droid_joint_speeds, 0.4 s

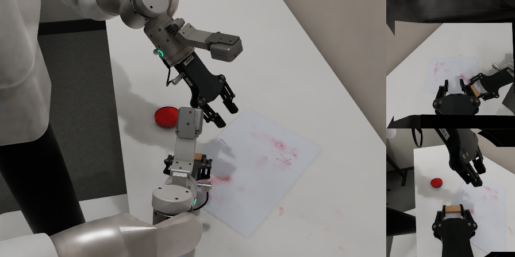R joints -6 52 -24 -105 24 4 44, 331 -116 57, 28 82 -50, 95 -32 0, 44. L joints -33 19 54 -114 -75 67 51, 406 -88 140, 51 -45 -73, -72 -69 -8, 38. Camera 221 -674 724, 14 69 -71, 98 -20 0

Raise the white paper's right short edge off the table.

[-0.04, 0.16, 0.16, 0.31, 0.16, -0.29, 0.23, 1.00, -0.29, -0.26, 0.24, 0.26, -1.23, -0.03, 0.97, 0.56]
